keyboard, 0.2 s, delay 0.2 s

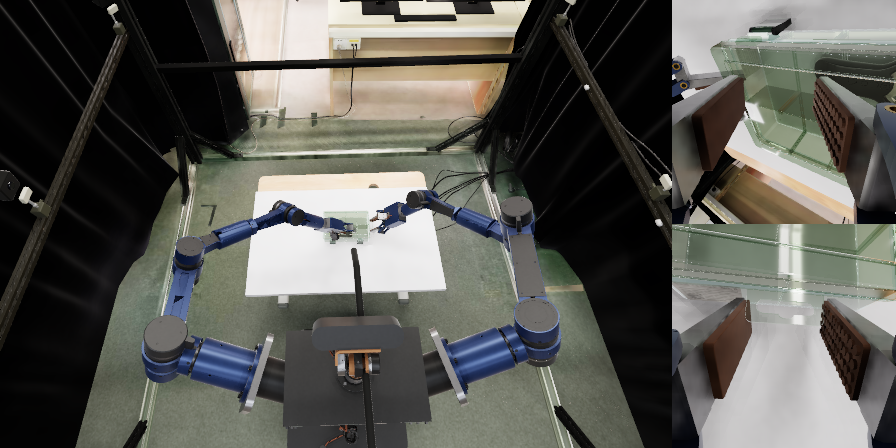R 155 1337 749, -55 83 13, -2 -17 99, 39. L 49 1287 697, 57 78 26, -82 54 18, 40. Camera 1370, 0 87 49, 100 0 0

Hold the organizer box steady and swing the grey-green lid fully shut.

R> x39 L> a1 f3 x1
